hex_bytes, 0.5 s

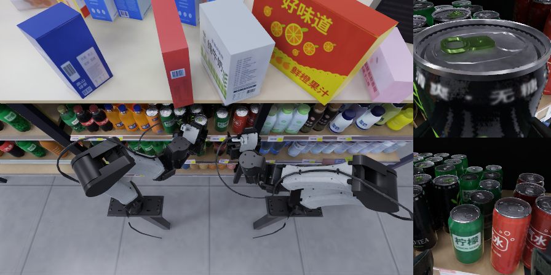R 117 697 392, -18 16 97, 98 0 18, 75. L -32 758 444, 45 23 86, 89 2 -46, 57. Camera 869, 0 88 47, 100 0 0

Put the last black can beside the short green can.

7FC8017F880F80680B3C88047F98057FB80D8008FD
